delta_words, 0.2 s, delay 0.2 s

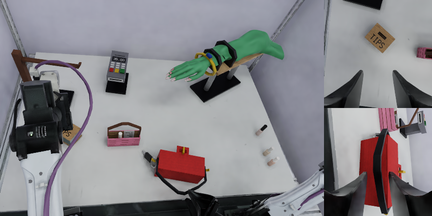R 228 746 203, -82 26 52, 4 -87 50, 34. L -195 616 370, -19 65 74, 97 -1 25, 46. Camera 859, 15 80 58, 98 -18 0

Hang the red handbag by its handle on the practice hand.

R left 21 up 14 away 27 tipnear 2 cw 2 open 1 L right 0 tipaway 0 close 1
